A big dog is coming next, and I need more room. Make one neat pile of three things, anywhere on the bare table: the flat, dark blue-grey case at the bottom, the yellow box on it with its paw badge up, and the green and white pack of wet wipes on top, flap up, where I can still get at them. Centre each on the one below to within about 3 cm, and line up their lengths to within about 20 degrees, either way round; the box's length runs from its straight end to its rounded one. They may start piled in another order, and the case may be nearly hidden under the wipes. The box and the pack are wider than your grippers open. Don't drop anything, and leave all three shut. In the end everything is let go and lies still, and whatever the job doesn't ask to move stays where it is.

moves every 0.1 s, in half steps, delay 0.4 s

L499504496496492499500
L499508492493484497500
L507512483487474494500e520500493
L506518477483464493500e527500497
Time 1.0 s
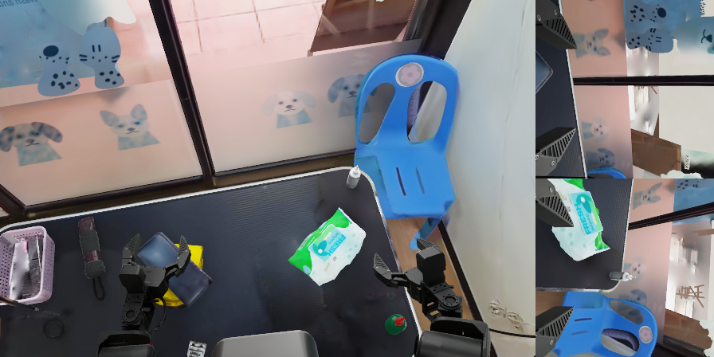C562 R574776349475558577594497533108e577764223 L426779361505527596600500495108e429771214

L511522472481458492500
L514524470478450488500
L515522472478448488500
L513518474478450490500e498516555
L512522478479458490500e493514558
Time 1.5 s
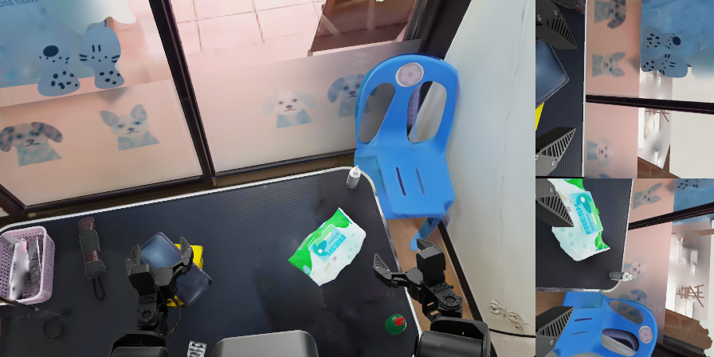C562 R574776349475558577594497533108e577764223 L424785356478540589597498525108e434772215

L508518481481462492500
L506514487487472495500
L509510494491480496500e495506536
L505506497494490497500e490504521
L503500505
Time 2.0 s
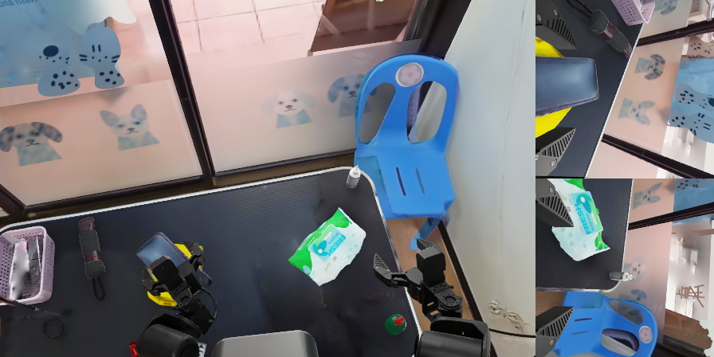C562 R574776349475558577594497533108e577764223 L425791348448560561575499566108e441775225

hold
hold
hold
hold
L501516496502498500500
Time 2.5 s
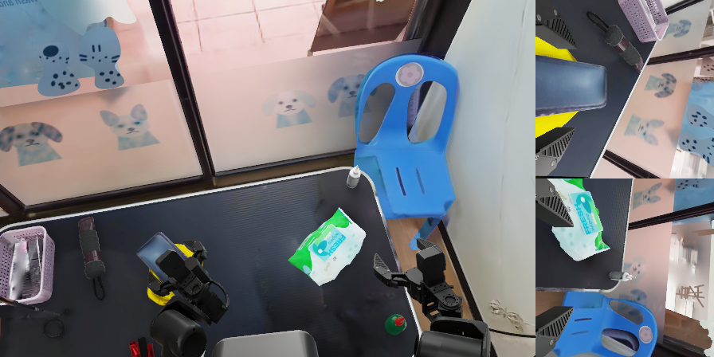C562 R574776349475558577594497533108e577764223 L426792347444563554569500572108e440776230

L501532492
L506542489e468498488
L503536493e462500497
L500530498
L502528500
L502516498
L503508496e487500504
Le487500506
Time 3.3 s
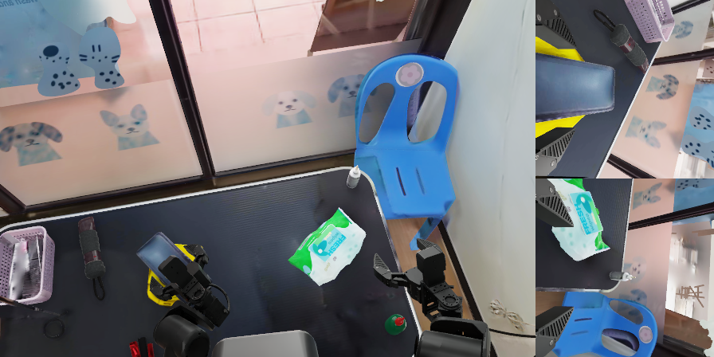C562 R574776349475558577594497533108e577764223 L426800346443562554568499573108e435776228

hold
hold
hold
hold
L500500500498498500468
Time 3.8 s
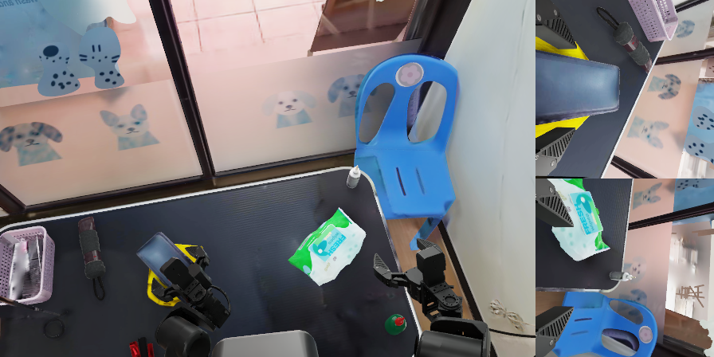C562 R574776349475558577594497533108e577764223 L426802346444563554569500573108e433776228

L500500500498498500468
L500500502500500500472
L500502500500500500485
L500500500500500500484
L500500500500500500484
hold
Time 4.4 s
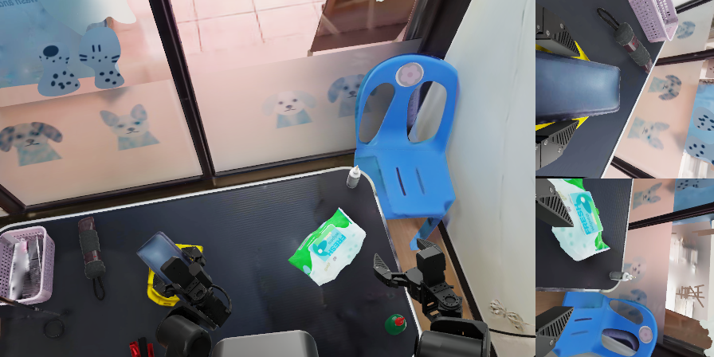C562 R574776349475558577594497533108e577764223 L426802346443563553568500573092e434776229

hold
L507480497500504500490
L513460496500508500490
L538448493502524500490
L559448491502536500490
L578466484502546500490
L587478482502550500490
L590496476500550500490
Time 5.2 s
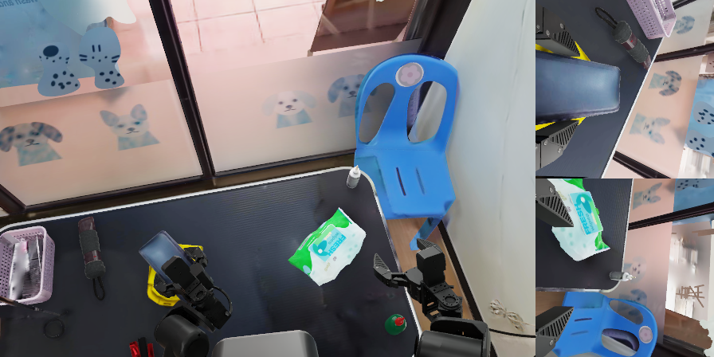C562 R574776349475558577594497533108e577764223 L430796345448563557574501567092e431775228

L591504478502552500490
L592518476500552500490
L592526476500550500490
L592544474500550500490
L590560476500552500490
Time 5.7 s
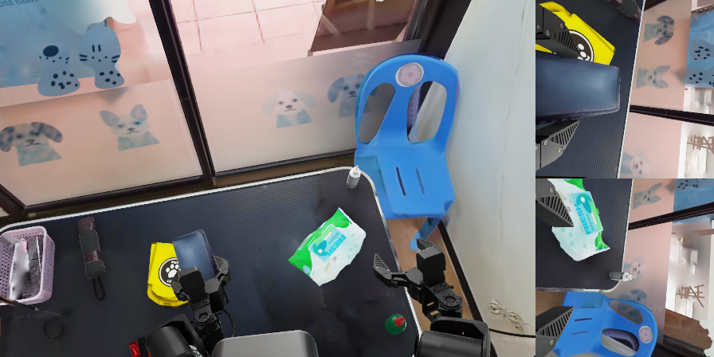C562 R574776349475558577594497533108e577764223 L453793341479563575596500527092e418772224

L571580479500542502490
L552588485500530502490
L531578487498516500490
L511560494500506500490
L504538499
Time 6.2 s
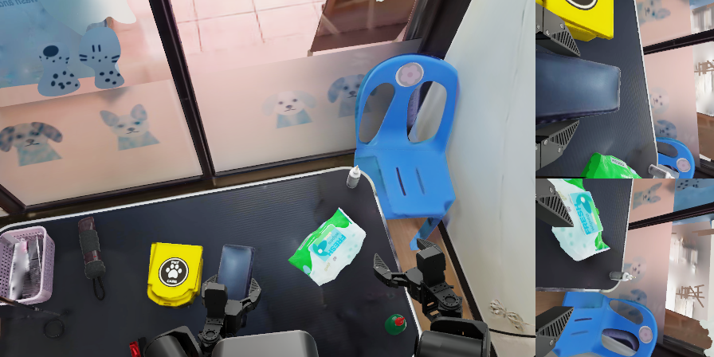C562 R574776349475558577594497533108e577764223 L475806335513563577599500483092e405767225

L502528498
L502510502
L502504500
L500502500
hold
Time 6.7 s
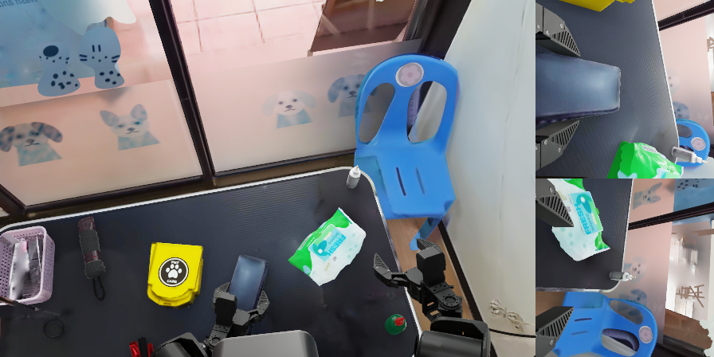C562 R574776349475558577594497533108e577764223 L479820333519563575597500476092e403767226

Le507502495
R500500500500500500460 L500500500500500500516
R500500500500500500460 L500500500500500500516
R500500500500500500460 L500500500500500500513
R500500500500500500460 L500500500500500500507
R500500500500500500460
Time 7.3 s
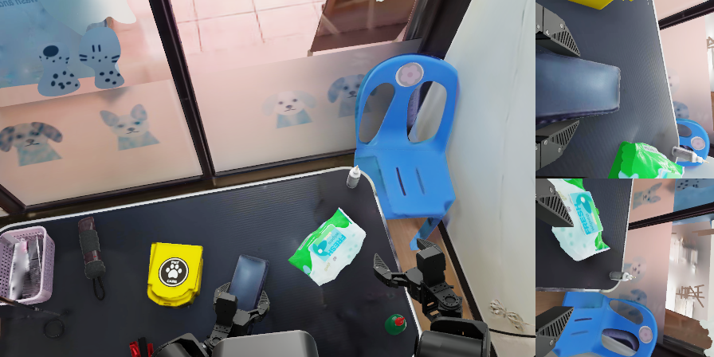C562 R574776349475558577594497533104e577764223 L480821334519563575597500475093e403767226

R500500500500500500460
R500500500500500500460
R500500500500500500474
R500500500500500500486
R500500500500500500495
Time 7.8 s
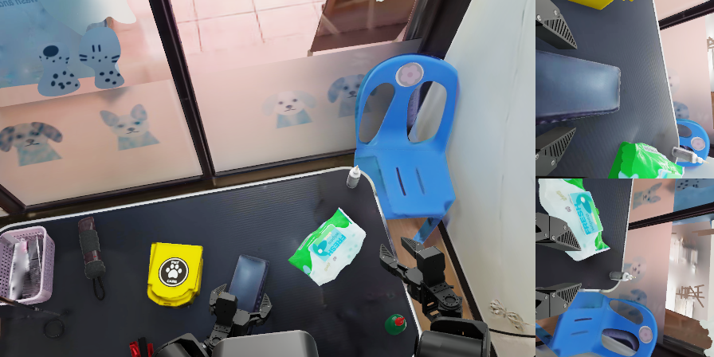C562 R574776349475558577594497533036e577764223 L479821334519563575597500475108e403767226

hold
hold
hold
hold
L500484500
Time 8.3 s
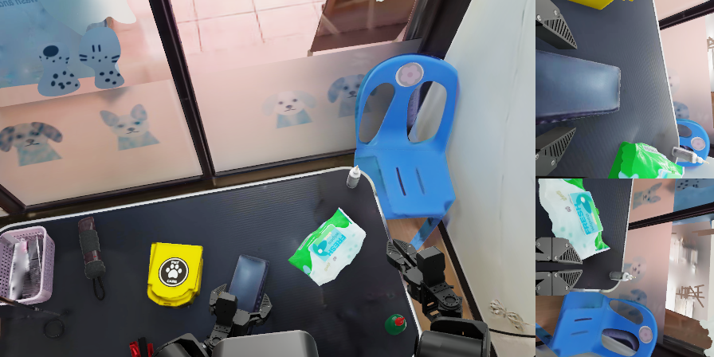C562 R574776349475558577594497533008e577764223 L480821334519563575597500475108e403767226

L500468500
R494502499 L495446503500502500500
R488502500500496500500 L489434504
R448508494496484497500e536484494 L463418511501514504500
R416516493495476495500e551480499 L443412512499526506500
R388522487493468493500 L419424521500532510500
R374524487493462493500 L415444521500536510500
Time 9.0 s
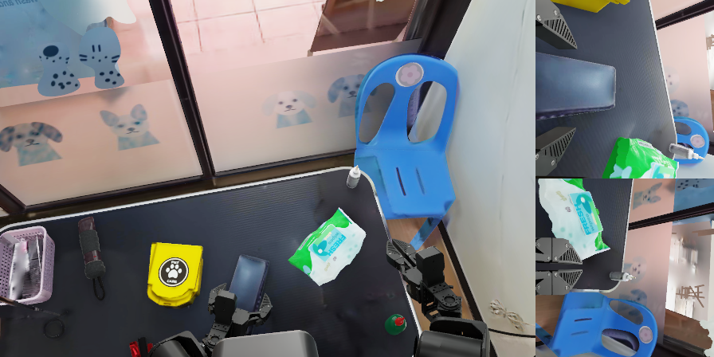C562 R573777349474558577594498534008e579763223 L479812333520564574597500474108e399764227

R368522488493460493500 L407466519498536512500
R372522488494462491500 L407478517496536511500
R370522490495462493500 L405490517495536513500
R370522490495462493500 L408496515496536511500
R372522488493462493500 L408500515496536511500
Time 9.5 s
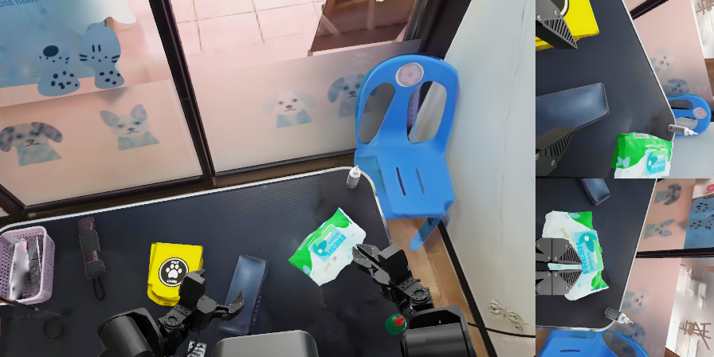C562 R545782346458564564581495558008e588761230 L463798334538569561583503445108e379747235

R370520490495462493500 L406506513494536511500
R371520492496462491500 L408508513494534511500
R372520490496462491500 L408510511494534511500
R371518492495462493500 L410510512494536509500
R370520490493462493500 L410510514494536509500
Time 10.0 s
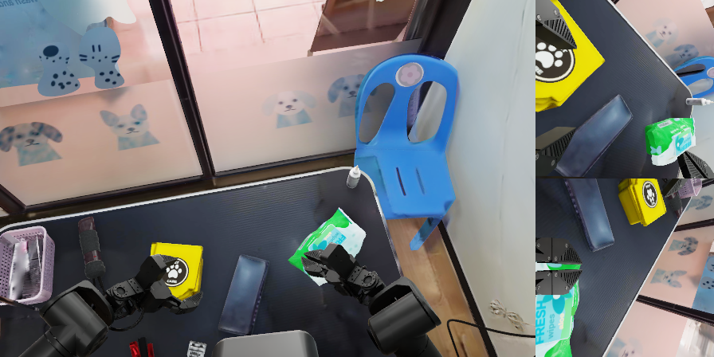C562 R513788343444570544557495582008e592762253 L441796336551576541557505418108e366725240

R372520490495464493500 L412510514494534509500
R372518490495464493500 L414506516494534509500
R388518491495466493500e434470593 L424504516495530507500
R401514496497470493500e436466580 L434500518497524506500
R429510501499480496500 L449498513497518504500
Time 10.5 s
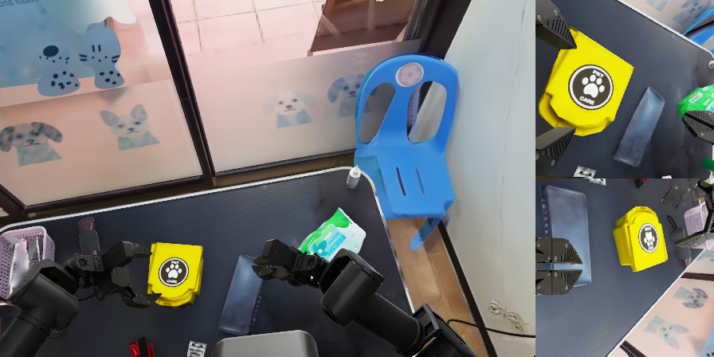C562 R480794340439576520527497596008e581760281 L419799336554582517525503403108e367726246

R445506498499486496500 L461496511497514504500
R474504499498492498500 L480496507500506502500
R489500502 L495496505
hold
hold
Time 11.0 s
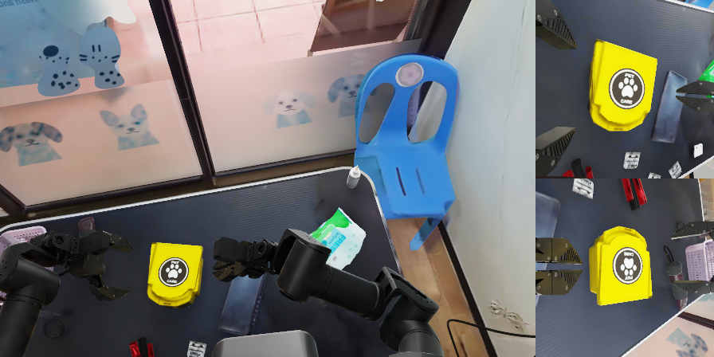C562 R458798338440580503505500600008e568755297 L404800338552586500502499400108e371732255

hold
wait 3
R500518500 L502520500500500500460
R496538499 L506540499500500500460
R494564497 L514562499498500500461
R491576496 L519574497498502500477
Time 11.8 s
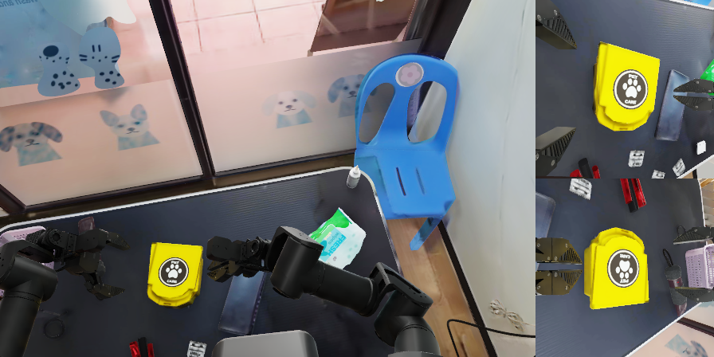C562 R457798338440580502503500600008e566755298 L403799339552586501502500400108e372734257

R479558494 L529554497500502500492
R465532493 L533530498
R463506493 L531510500
R471492493501498504500 L527504497499502496500
R475486493 L523500498
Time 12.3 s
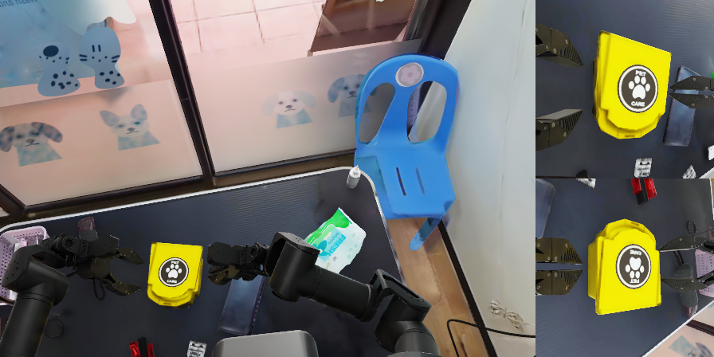C562 R455812338440580502504500600008e565757296 L407813339551586501501500400064e375738259

R477488494501498504500 L525500498501502496500
R477488492 L523498498
R479486492 L520498500
R479486492 L520498500
R479486492 L520496500
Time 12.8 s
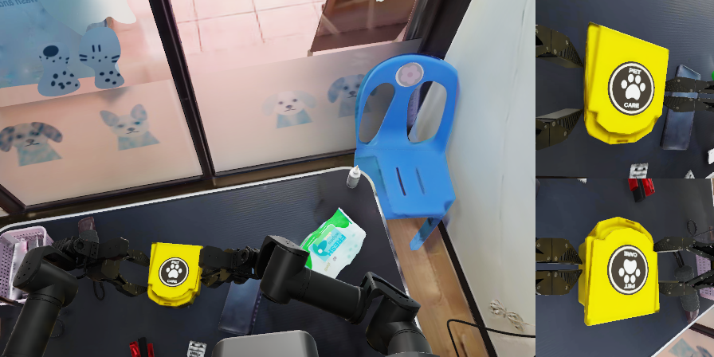C562 R450813338440580502504500600008e561758296 L411814339552586501501500400064e375739258

R479486492 L520496500
R479486492 L520498500
R479486492 L520498500
R479484492 L520496500
R479484492 L520496500
R479486492 L520498500
R479486492 L520498500
R479484492 L520496500
R479484492 L520496500
R479472490 L525484498501504496500
R479460490 L529472497501504496500
R490444486501498506500 L542458496501506494500
R503432482501500508500 L552450493501508494500
R527434476501502508500 L577450490501512494500
R546440470502504509500 L596454485501514494500
R561452467503506507500 L612462480501516494500
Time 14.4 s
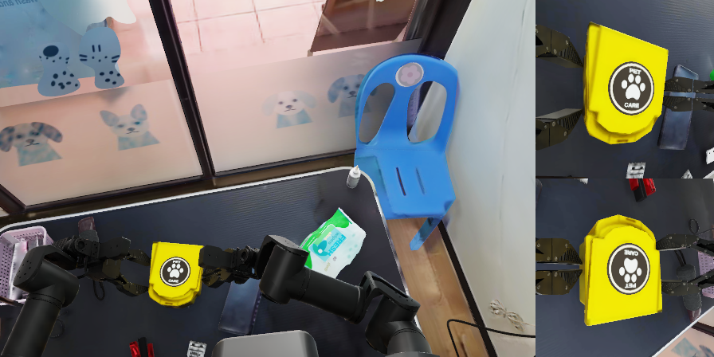C562 R452810338441581503505500600007e563758295 L413811338551586501501500400064e375738258

R568460464501506506500 L620470478501518494500
R574470463501506506500 L624480476501518494500
R576476465502508509500 L627482475501518494500
R569484466503508507500 L621490474499518494500
R565488467501506506500 L617494475499518494500e540542526
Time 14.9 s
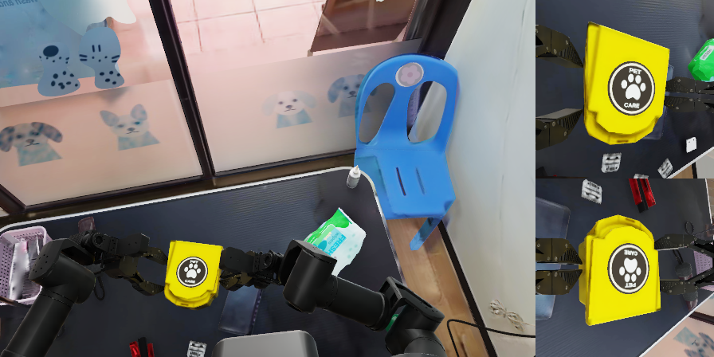C562 R469801332441580507512500599007e576758289 L430802336551586497494500400064e375738258

R550490471501504508500 L600498476499516494500e539538521
R541494477503504507500 L590500476499514492500
R520496481503502507500 L569506478499510494500
R506498487501500506500 L554508482499508494500
R491490492502498509500e514492492 L537502485499508496500
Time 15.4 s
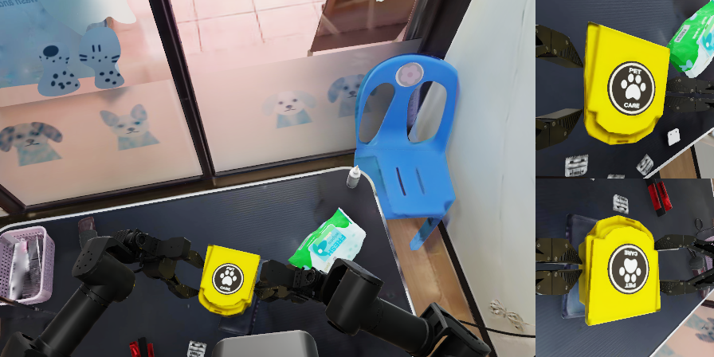C562 R492801326442580512521500598007e593757275 L453802333550586492485500401064e381744263

R481484494502498509500e508494501 L529496487499508496500
R478482498503498507500 L525494488499506494500
R478480500503496507500 L525494488499506494500
R478480498503496507500 L525492486499506494500
R478480498503496507500 L525492486499506494500
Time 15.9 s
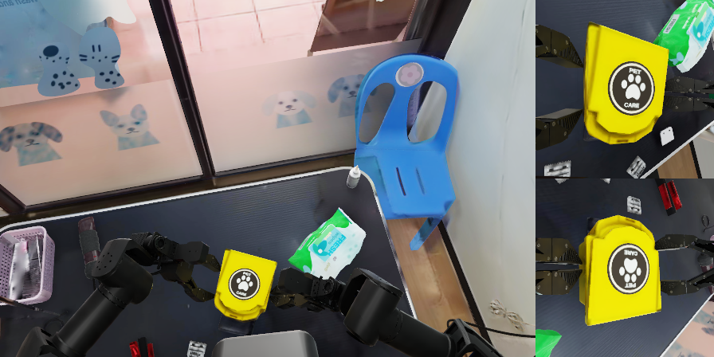C562 R498804323442580514524501597007e601754267 L460805331550586491482500402064e384748265

R478482498503496507500 L525492486499506494500
R478480498503498507500 L525492488499504494500
R478480500503498507500 L525492488499504494500
R476480498502496509500 L525490488499506496500
R476480498502496509500 L523490488499506496500
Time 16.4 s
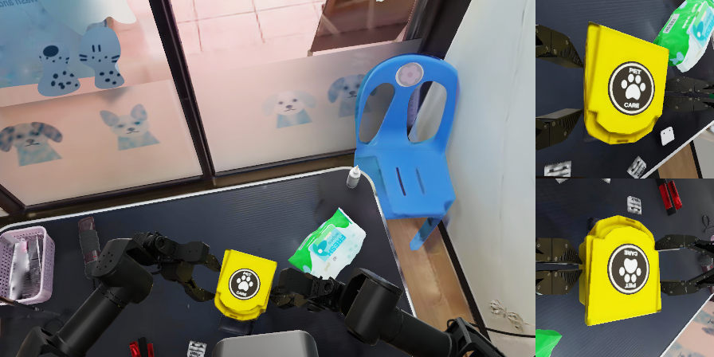C562 R498804323442580514523500597007e601754268 L460805331550586491482500402064e385748265

R476480498503498507500 L525490488499506494500
R478482498501498506500 L525492486499506494500
R476480498503496507500 L525492488499506494500
R476480500502496509500 L525492488499506494500
R478480500502498509500 L525492488499506494500
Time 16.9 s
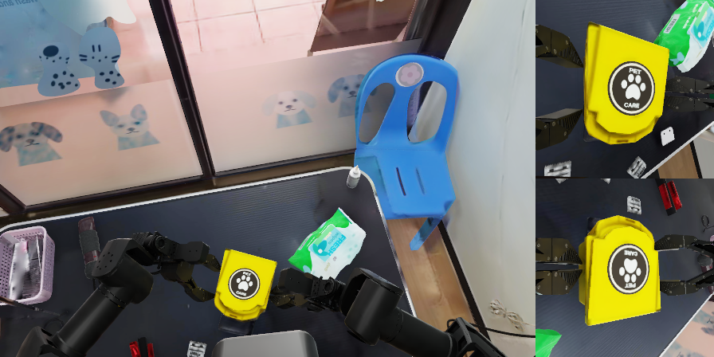C562 R498804323442580514524500597007e601754268 L460805331550586491482500402064e385748265

R478480498503498507500 L525492488499506494500
R476480498503496507500 L525492488499504496500
R476480500503496507500 L523492488499504496500
R476480500502496509500 L525492488499506494500
R476480498502498509500 L525492488499506494500
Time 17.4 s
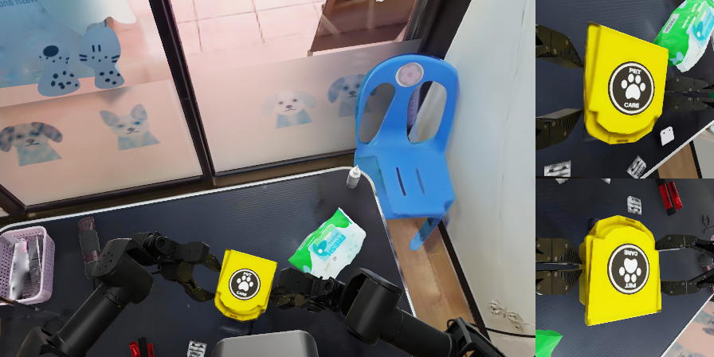C562 R498804323442580514524501597007e601754268 L460805331551586491482500402064e385748265

R476480498503498507500 L525492488499506494500
R476480498503496507500 L525492488499506494500
R476478498502496509500 L523492488499506494500
R476478500502496509500 L523492488499506496500
R476480498503498507500 L523492488499504496500
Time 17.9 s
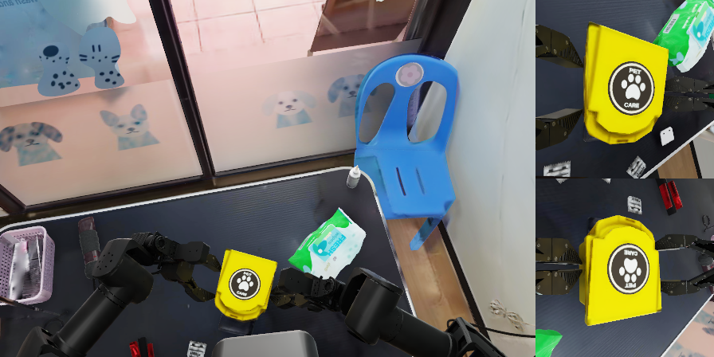C562 R498804323442581514524501597007e601754268 L460805331550586491482500402064e385748265

R476480498503498507500 L525492488499504494500
R476480498502496509500 L525490488499506494500
R476480498502496509500 L523490488499506494500
R476480498502496509500 L523490488499506494500
R476480498503496507500 L523492488499506494500
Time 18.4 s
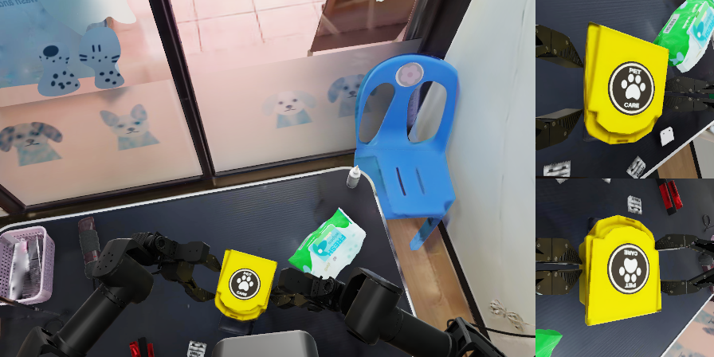C562 R498804323443581514524500597007e601754268 L460805331550586491482500402064e385748265

R476480498503496507500 L523492488499506496500
R476480500503498507500 L523492488499506496500
R476478500502498509500 L523492488499506494500
R476478498502498509500 L523492488499506494500
R476478498502496509500 L523492488499504496500
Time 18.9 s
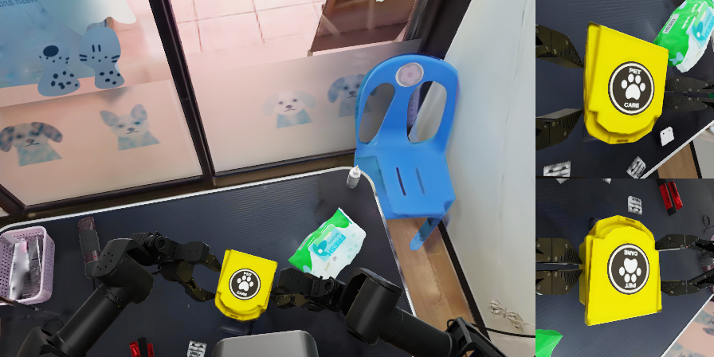C562 R498804323442581513523501597007e601754268 L460805331551586491482500402064e385748265

R476478500505496507500 L523492488499504496500
R476480500503496507500 L523492488499506494500
R476480498503496507500 L523492488499506494500
R476478498502498509500 L523492488499506494500
R476480498502498509500 L523492486499506496500
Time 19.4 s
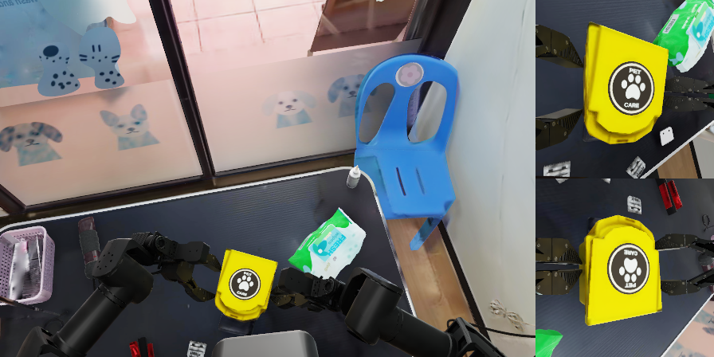C562 R498804323442580514524501597007e601754268 L460805331550586491482500402064e385748265

R476480498502496509500 L523494488499504496500
R476478500503496507500 L523494488499504496500
R476480498503496507500 L523492488499506494500
R476480498503498507500 L523492486499506494500
R476480498502498509500 L523492486499506494500
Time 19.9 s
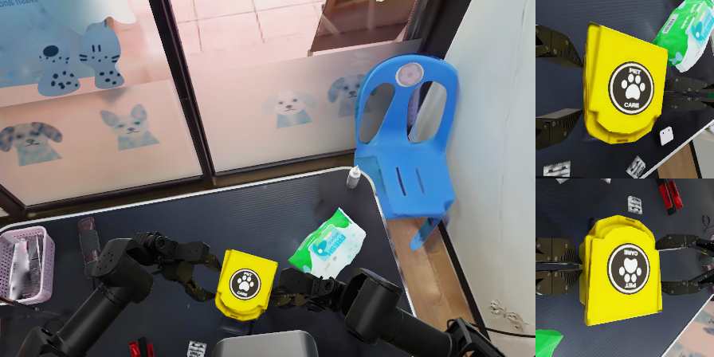C562 R498804323442580514524501597007e601754268 L460805331550586491482500402064e385748265

R474480497502496509500 L523492488499506496500
R474478499502496509500 L523492488499506496500
R476478500505496507500 L523492488499506494500
R476480498505498507500 L525492488499506494500
R476478500503498507500 L523492488499504496500
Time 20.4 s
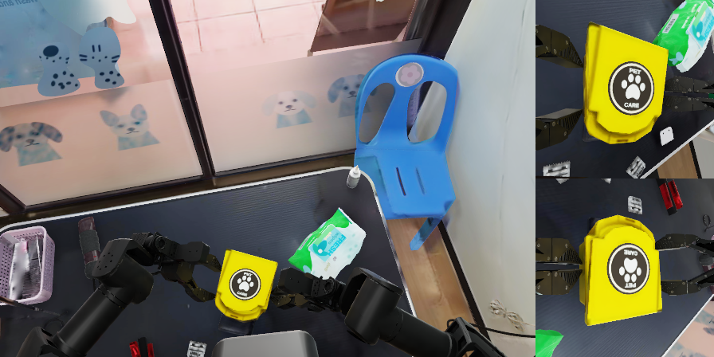C562 R498804323442581513524501597007e601754268 L460805331551586491482500402064e385748265

R476478500502496509500 L523492488499504496500
R476478498502496509500 L523492488499506494500
R476480498502496509500 L525492488499506494500
R476480498503496507500 L523492488499506494500
R476480498503496507500 L523492486499506494500
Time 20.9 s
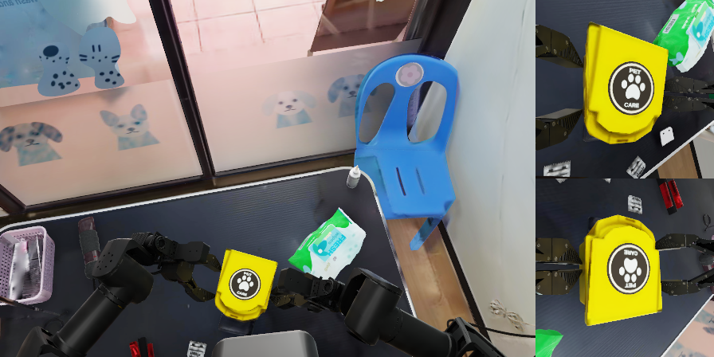C562 R498804323442581514524500597007e601754268 L460805331550586491482500402064e385748265

R476488498503498507540 L523502488499504494460
R476496500502498509540 L523510488497504495460
R477500502502498509540 L523514484497506495460
R500500500500500500530 L500500500500500500470
R500500500500500500519 L500500500500500500482
